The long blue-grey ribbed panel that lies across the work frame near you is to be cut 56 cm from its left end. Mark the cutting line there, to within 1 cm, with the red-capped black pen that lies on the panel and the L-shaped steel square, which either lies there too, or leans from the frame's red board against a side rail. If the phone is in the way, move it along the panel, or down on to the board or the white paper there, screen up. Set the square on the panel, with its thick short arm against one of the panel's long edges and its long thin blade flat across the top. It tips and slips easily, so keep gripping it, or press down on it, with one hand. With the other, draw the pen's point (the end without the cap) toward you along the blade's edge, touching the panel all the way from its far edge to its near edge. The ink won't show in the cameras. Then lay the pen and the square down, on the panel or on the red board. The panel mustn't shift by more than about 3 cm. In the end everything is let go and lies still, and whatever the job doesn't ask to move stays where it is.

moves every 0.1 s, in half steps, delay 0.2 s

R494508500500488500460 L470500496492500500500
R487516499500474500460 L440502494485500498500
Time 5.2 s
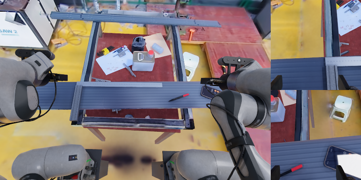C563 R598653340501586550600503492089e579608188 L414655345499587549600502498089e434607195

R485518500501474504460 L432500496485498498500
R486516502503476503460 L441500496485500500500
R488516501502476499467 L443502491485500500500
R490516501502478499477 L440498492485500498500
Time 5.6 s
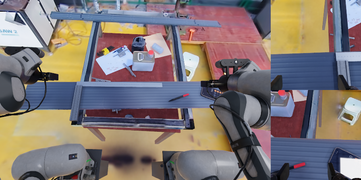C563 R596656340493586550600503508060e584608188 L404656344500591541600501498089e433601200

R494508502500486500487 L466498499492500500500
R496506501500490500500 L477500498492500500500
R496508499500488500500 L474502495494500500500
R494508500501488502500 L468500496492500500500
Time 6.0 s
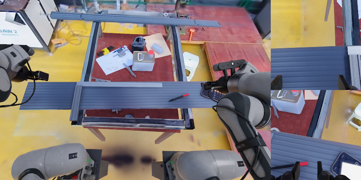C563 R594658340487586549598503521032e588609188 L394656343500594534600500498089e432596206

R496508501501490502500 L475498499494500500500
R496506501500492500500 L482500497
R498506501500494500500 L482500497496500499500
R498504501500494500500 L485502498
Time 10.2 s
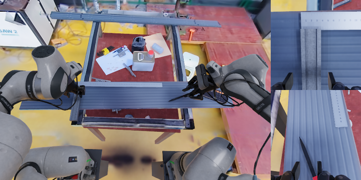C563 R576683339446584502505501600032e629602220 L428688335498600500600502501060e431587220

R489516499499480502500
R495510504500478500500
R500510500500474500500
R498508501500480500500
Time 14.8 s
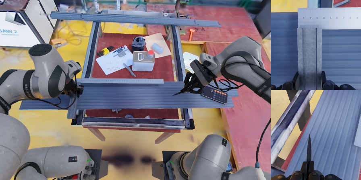C563 R571676338449584481464500593008e634602235 L428686335499600500600501501037e431587219

R497476497 L501496504
R497480497
R497480497
R497478497
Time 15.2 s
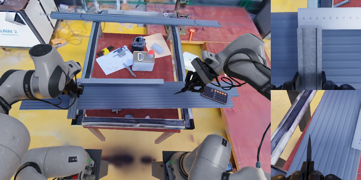C563 R571672338449584481464500593008e634602235 L428686335499600500600501501037e431587219

R497478497
R497486497
R497492497
R497496497
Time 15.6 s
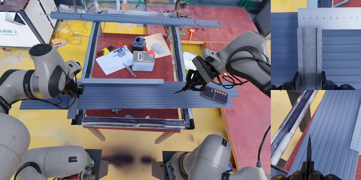C563 R571669338449584481465500593008e634602234 L428686335499600500600501501037e431587220

R497496497
R498496499
hold
hold
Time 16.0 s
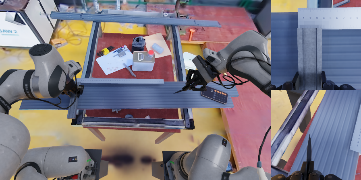C563 R571669337449584481465500594008e634601234 L428686335499600500600501501037e431587220

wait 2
R500500500476538490492 L514500513499514498490
R500500500453576482492 L525502524499530498490
R498500501449584479492 L532504535500536500490
R497500503449586479492 L526504534502536499490
R501500502449586481492 L523502531502534499490
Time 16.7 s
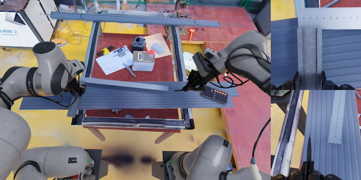C563 R571668337449584481502524597008e628597233 L432686338500600499599500485037e430586223

R501500502449584481492 L525502530500534500490
R498500501449584481492 L527504532501536502490
R498498501447586479492 L528502534500534500490
R498498501449586479492 L524502533500534500490
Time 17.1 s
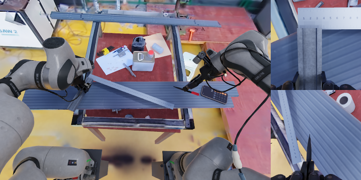C563 R571669337448584481563552558008e614589233 L438687345500600500591500459037e427583231

R500498500449584479492 L524502533500536500490
R498500501449584481492 L527504532501534502490
R498500501447584481492 L527504530500534500490
R501500502447584481492 L526502532500536500490
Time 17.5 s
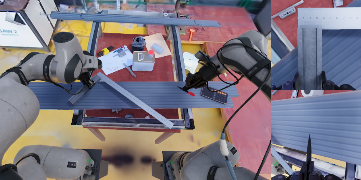C563 R571668337449584481586549484008e604585233 L444687351500600500577500436037e426580239

R499500502449584479492 L526502532500536500490
R499500502449584479492 L526504532501534502490
R498498501449584479492 L527504532500534500490
R470500510469548500492 L523502529500530500490
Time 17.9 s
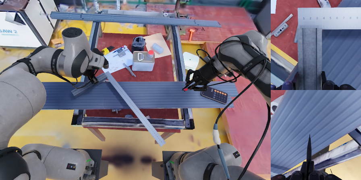C563 R571668337449584481557517420008e597582235 L450688358500600499557499418037e426579247

R441498518491510519492 L520502526500526500490
R439502521496502524492 L516502520502524499490
R442502524498502521492 L516502520502524499490
R438496523498504523492 L517502522500524500490
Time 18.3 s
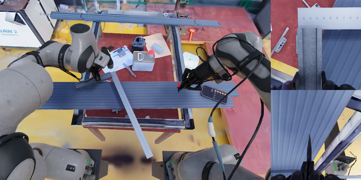C563 R563668339441578480531499405008e594581238 L455688363500600500537499407037e427579254

R440500523498502521492 L518502522501522502490
R442504524498502521492e485494542 L518504522501522502490
R438500523497504526492 L518502520501524502490
R441498520498502523492 L516502520500522500490
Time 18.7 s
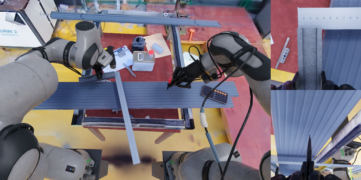C563 R550668343428567480529502404008e593580245 L459688367500600500520500402037e429579259

R441500520498502521492 L511510516500518500490
R440498523498502521492 L507516511500514500490
R446500521498502521492 L507516509500510500490
R471502514499502513492 L505510505
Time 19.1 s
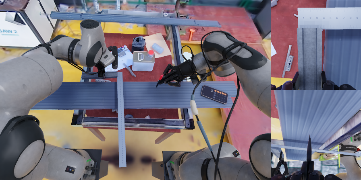C563 R537667347417553480526505404008e590579252 L463690371500600500505500400037e430579263

R478500510499502511492 L501510502
R474496511499502511492 L500514500
R470502510499500511492 L500518500
R476506511500500506492 L500514500
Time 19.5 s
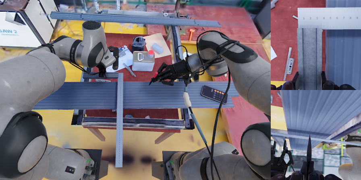C563 R529666349412543481524506403008e588579257 L463692372500600499502499400037e430579265

R484500509500500506492 L500508500
R487498506500500506492 L499508498
R487502506500500506492 L500508500
R488502508 L500510500
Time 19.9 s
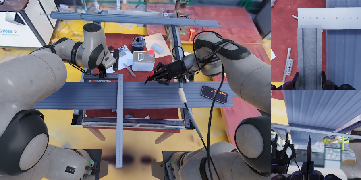C563 R525666351410538480524506403008e586580261 L463694371500600499502499400037e431580266

R486502508499502504492 L500508500
R489500505 L500508500
R495504504
hold
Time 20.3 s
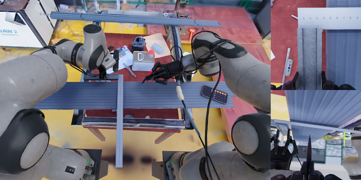C563 R522666352408535481523506403008e585580263 L463696371500600499502499400037e431580267

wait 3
R478516510 L502504493501500502490
R455528519500502500492 L503508487499500504490
R440538523500504500492 L502508485
R444534522500506500492 L499502488
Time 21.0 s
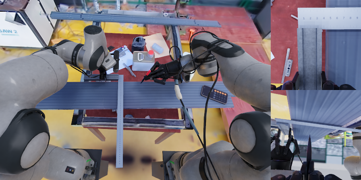C563 R521667353408534481522507403008e584580264 L464696371500600500502500400037e431580267

R451526520 L496502493
R455524519498504501492 L497502497501500498490
R471518514 L497502497
R479514514 L497502497
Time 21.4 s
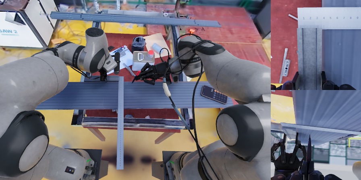C563 R507675357407534484519506402008e578581271 L464697369499600500502500400037e431579266

R481508514 L499502496
R475510513 L499502496
R482510509 L499502496
R490504509 L499502496
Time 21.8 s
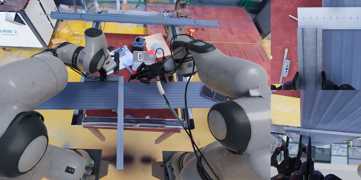C563 R503677360407534485518505402008e575582274 L464697369500600500502500400037e431579266

R492502508 L499502496
R488506510 L499502496
R488506510
R490506509
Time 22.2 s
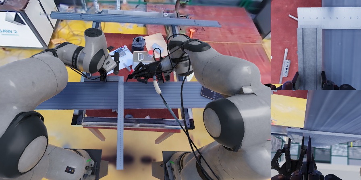C563 R499679362407534484518505402008e573583277 L464697369500600500502500400037e431579266

R492504508
R493502504
hold
hold
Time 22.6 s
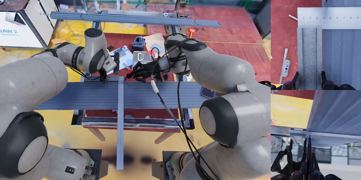C563 R497680363407534484518505402008e571584279 L464697369500600500502500400037e431579265

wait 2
R501502502
R501506504
R501508504
R501508504
R501504502
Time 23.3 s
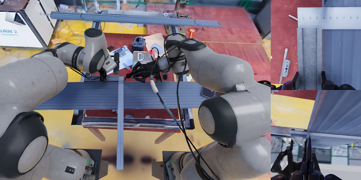C563 R497680364407534485518505402008e571584279 L464697369500600500502500400037e431579265

R501504502
R500506500
R500506500
R500504500
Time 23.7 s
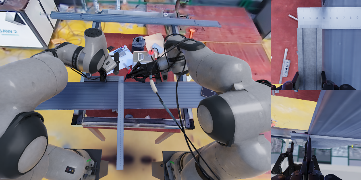C563 R497682364407534485518505402008e570585280 L464697369500600500502500400037e431579265

R500504500
R500506500
R500508500
R502508499
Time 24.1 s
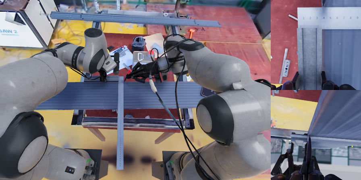C563 R497682364407534485518505402008e570585280 L464697369500600500502500400037e431579265

R502508499
R500508500
R500508500
R500508500
R500500500
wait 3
R500504500
R498508499
R498508486
R499508473
R500508463
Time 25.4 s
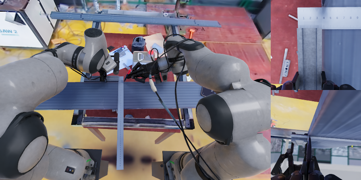C563 R497682364407533485518505402008e570585280 L464697369500600500502500400037e431579265

R500506463
R501506465
R500506463
R500506463
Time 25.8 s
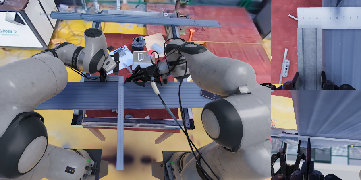C563 R497682358407533485518505402008e572583276 L464697369500600500502500400037e431579265

R500506461
R500506463
R501506460
R501506460
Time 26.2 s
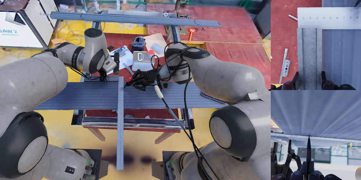C563 R497682351407533485518505402008e575582271 L464697369500600500502500400037e431579265

R501504460
R500504463
R500504463
R500504463
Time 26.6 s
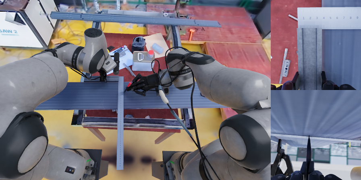C563 R497682344407534485518505402008e579580266 L464697369500600500502500400037e431579265

R502504462
R502504462
R500504463
R500504463
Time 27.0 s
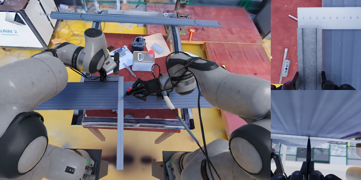C563 R497682338407534485518505402008e582579261 L464697369500600500502500400037e431579265

R500504463
R500504461
R500502461
R501502465
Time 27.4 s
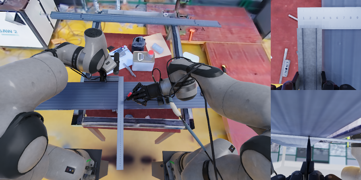C563 R498683330407534485518505402008e586579255 L464697369500600500502500400037e431579265

R500502471
R500502477
R498502486
R499502488
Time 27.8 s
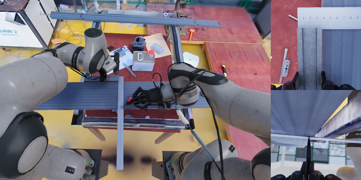C563 R498683324407534485518506402008e589579250 L464697369500600500502500400037e431579265

R500502485
R499502482
R499502480
R498498486
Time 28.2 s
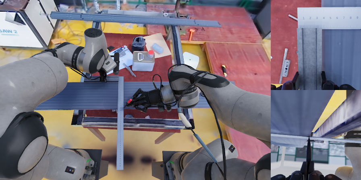C563 R498683321407534485518505402008e590579248 L464697369500600500502500400037e431579265

R498496494
hold
hold
hold
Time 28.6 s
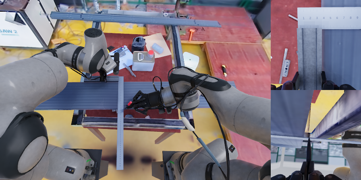C563 R498683319407534485518505402008e591580246 L464697369500600500502500400037e431579265

hold
R513478501
R527460501
R539464506503500487492
R538486508505500472492
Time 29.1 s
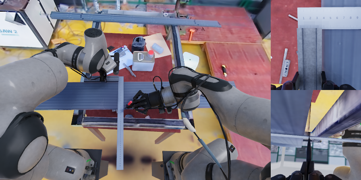C563 R499681319407534485518505402008e593580244 L464697369500600500502500400037e431579265

R528504513504500463492
R525506516504502463492
R530510517504502463492
R527508515506500463492
